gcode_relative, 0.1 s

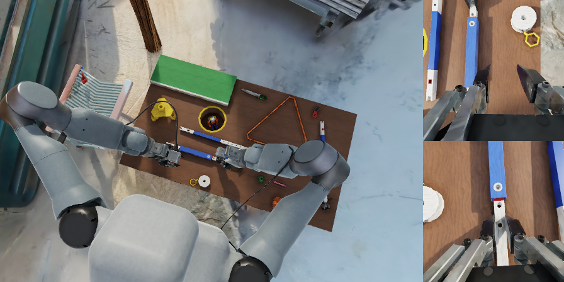R 361 -37 167, -1 49 -87, 100 1 -1, 14. L 291 112 246, 6 -48 -88, -100 -3 -5, 36. Camera 115 -83 1541, 23 7 -97, 30 -95 0

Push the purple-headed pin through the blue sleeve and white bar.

T1 G91 G1 X-0.3 Y0.2 Z0.3 A0.0 B0.0 C0.0 S0.0
T2 G91 G1 X0.0 Y0.0 Z0.0 A0.0 B0.0 C0.0 S37.2
